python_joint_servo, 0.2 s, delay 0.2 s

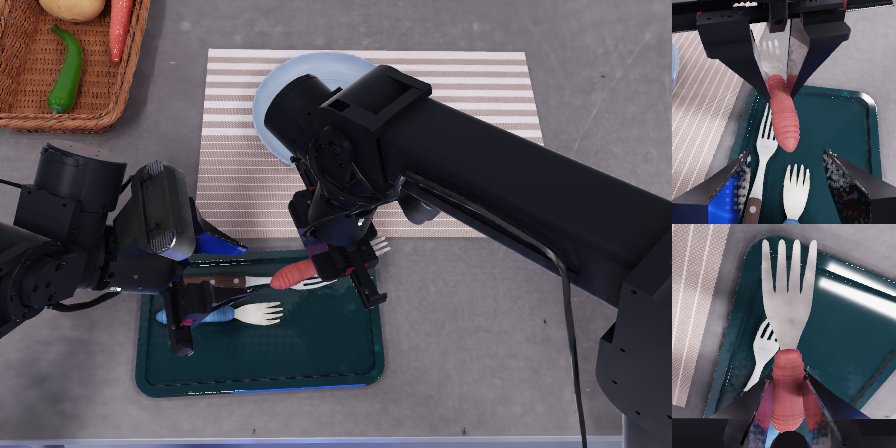R joints 42 116 97 -65 -9 110, 287 -6 77, -5 18 -98, -93 -38 -2, 18. L joints -21 81 44 -17 40 41, 264 74 111, 17 -77 -61, -98 -22 0, 46. Camera 0 3 699, 47 -4 -88, -3 -100 3
right.servo_j([0.729, 2.025, 1.684, -1.130, -0.160, 1.917])
right.gripper.move(0.018)
left.servo_j([-0.372, 1.412, 0.775, -0.288, 0.690, 0.720])
left.gripper.move(0.046)

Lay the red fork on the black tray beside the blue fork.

right.servo_j([0.761, 2.019, 1.672, -1.101, -0.138, 2.090])
right.gripper.move(0.000)
left.servo_j([-0.404, 1.433, 0.776, -0.220, 0.657, 0.670])
